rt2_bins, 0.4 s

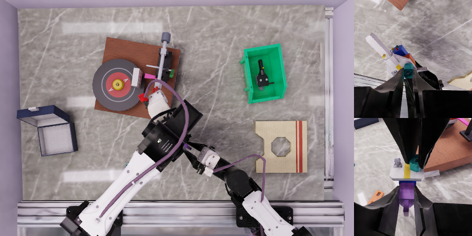R 270 -16 101, 51 86 -11, 86 -51 -1, 20. L 301 6 143, 11 -2 -99, 50 -86 7, 13. Camera 359 1 856, 0 1 -100, 0 -100 -1

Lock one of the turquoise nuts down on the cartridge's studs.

0 127 128 128 128 128 128 255 127 128 128 135 133 186 255
